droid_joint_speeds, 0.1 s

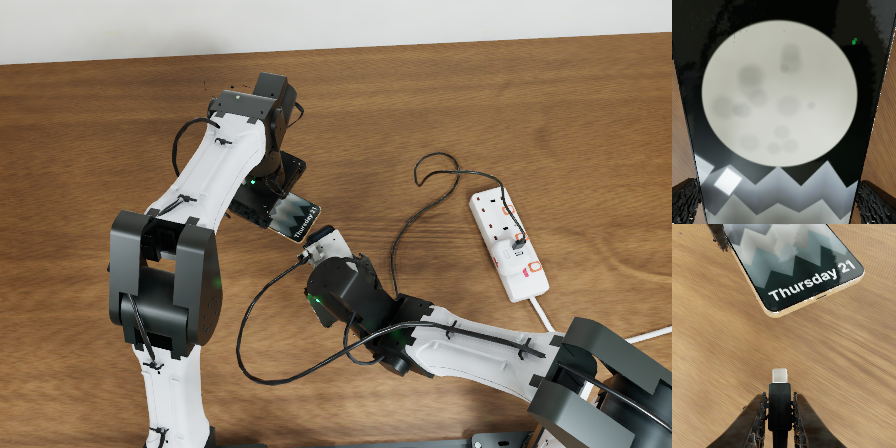R joints 54 96 43 8 17 16, 281 57 84, 65 38 -66, 51 -86 0, 9. L joints -17 123 101 -69 0 -75, 395 134 81, -2 1 -100, 86 -52 -2, 72. Camera 10 26 902, 39 1 -92, -4 -100 -3

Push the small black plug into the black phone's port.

[-0.49, -0.20, 0.07, -0.24, -0.85, -0.75, 1.00, 0.00, 0.00, 0.00, 0.00, 0.00, 0.00, 0.65]
